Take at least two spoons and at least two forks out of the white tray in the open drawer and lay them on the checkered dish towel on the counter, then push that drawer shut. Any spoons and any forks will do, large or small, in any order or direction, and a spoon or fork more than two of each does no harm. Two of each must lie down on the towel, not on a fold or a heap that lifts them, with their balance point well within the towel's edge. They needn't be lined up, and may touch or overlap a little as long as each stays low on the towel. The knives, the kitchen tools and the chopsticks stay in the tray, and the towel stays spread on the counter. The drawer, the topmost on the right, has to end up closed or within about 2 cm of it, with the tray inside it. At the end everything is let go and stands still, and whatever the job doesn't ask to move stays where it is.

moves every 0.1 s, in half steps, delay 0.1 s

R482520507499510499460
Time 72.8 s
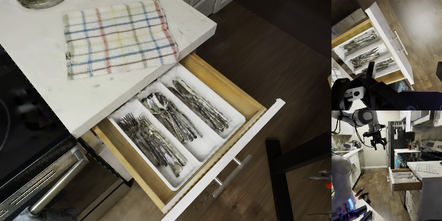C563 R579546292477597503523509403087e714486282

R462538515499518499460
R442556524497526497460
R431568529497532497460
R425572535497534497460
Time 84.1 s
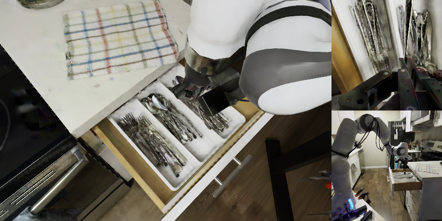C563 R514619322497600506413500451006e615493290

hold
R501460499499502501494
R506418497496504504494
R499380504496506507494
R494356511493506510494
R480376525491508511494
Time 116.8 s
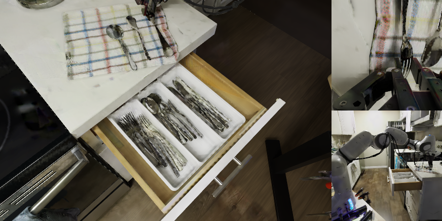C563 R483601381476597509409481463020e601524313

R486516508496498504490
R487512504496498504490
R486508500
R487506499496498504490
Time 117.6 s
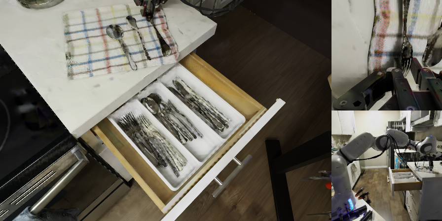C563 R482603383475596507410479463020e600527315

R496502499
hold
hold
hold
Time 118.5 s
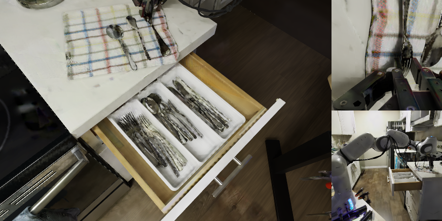C563 R481603383474596506410478463023e600528315

R503496500500500500507
R507474484501500499480
R513450470501498499480
R516450442501496499483
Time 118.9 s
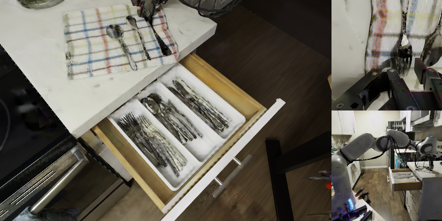C563 R480602382473596506410477462026e600527315

R520460415501494496493
R526478398501492493500
R529492393504492493500
R532500398507492493500
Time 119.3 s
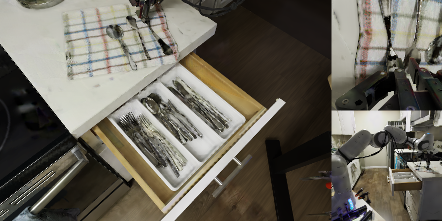C563 R479596371473596504412477459013e601520310

R535502404509494494500
R537500407509496494500
R537498410509496494500
R537496410509496494500
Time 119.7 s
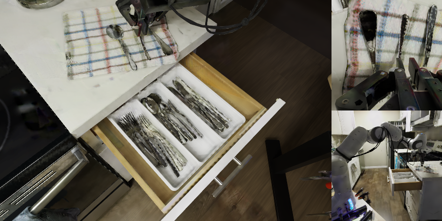C563 R480597356475597503414480454013e603512302

R536496411510496496500
R533496411510496496500
R533496411510498496500
R532498413509498497500
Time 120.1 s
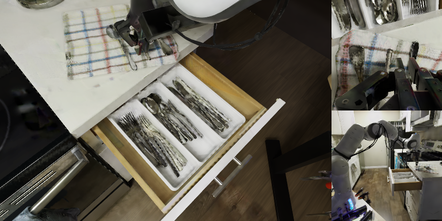C563 R481597341478597503416482449013e605506296

R532500415509498497500
R530510420509496497500
R527518422510496499500
R520536429510496499500
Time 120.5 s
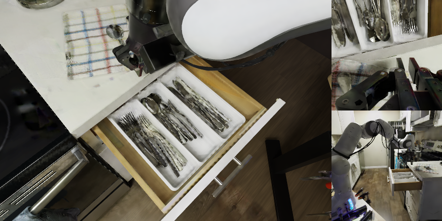C563 R482598326480598504417485446013e606503290

R517550435510498499500
R513564448508498500500
R504574459508498500500
R499584467508498500500
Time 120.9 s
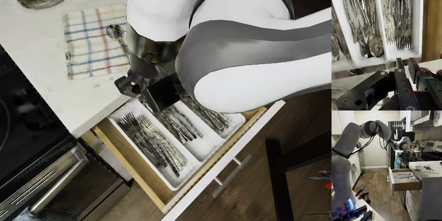C563 R484605315481598504419487442013e606503286

R493590473508498500500
R490592473507498501500
R487590473507500501500
R489564483508500503500
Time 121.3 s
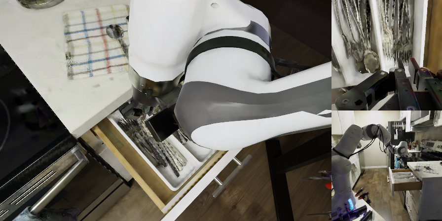C563 R484618309483598504421489440013e602507284

R486556489507502504500
R484550493507502504500
R484548496507502504500
R487538499506502503500
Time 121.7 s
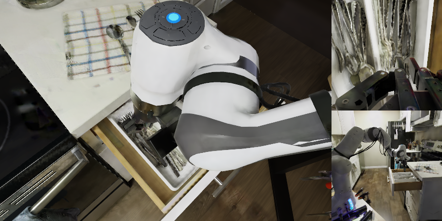C563 R483628306483598505421490439013e599512283

R486534500506502503500
R487530501507502504500
R486526503506502506500
R489526503506502506500
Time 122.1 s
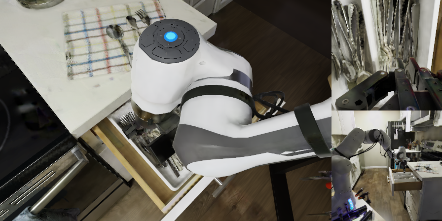C563 R483633305483598505421490439013e598515283

R489524503504502504500
R489522503504502504500
R489522503504502504500
R489520503504502504500
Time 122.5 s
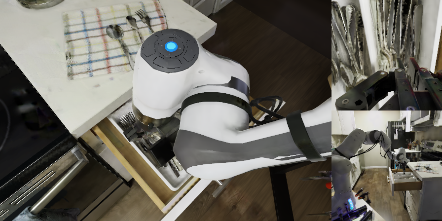C563 R483636305483598505422490439013e597516282

R489514503504502504500
R489508506504502504500
R489504506504502504500
R489502506504502504500
